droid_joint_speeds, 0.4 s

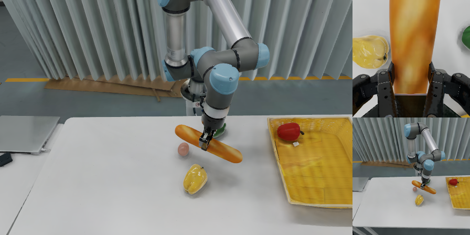R joints 140 -101 -96 -77 83 132, 469 308 132, 4 -13 -99, -99 -13 -2, 48. Camera 969 579 824, -55 -45 -70, -58 81 -6

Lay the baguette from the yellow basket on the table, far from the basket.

[-0.56, -0.12, 0.08, 0.13, 0.10, -0.43, 0.91]
